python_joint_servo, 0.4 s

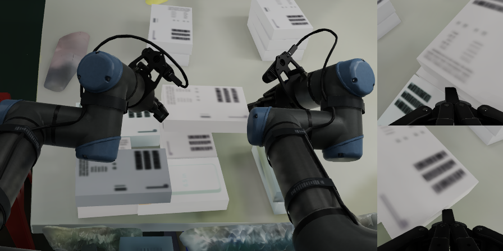R joints -95 -137 -60 -41 118 -51, 894 -339 119, 52 43 -74, 76 -63 17, 0. L joints -99 -141 -52 -38 70 38, 895 -113 120, 52 -43 -74, -76 -62 -18, 0. Camera 6 0 924, 71 -15 -69, -11 -99 11
right.servo_j([-1.650, -2.386, -1.040, -0.707, 2.066, -0.891])
right.gripper.move(0.000)
left.servo_j([-1.735, -2.458, -0.916, -0.660, 1.221, 0.655])
left.gripper.move(0.000)

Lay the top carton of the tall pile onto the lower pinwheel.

right.servo_j([-1.619, -2.416, -1.004, -0.697, 2.061, -0.877])
left.servo_j([-1.714, -2.471, -0.911, -0.654, 1.207, 0.666])
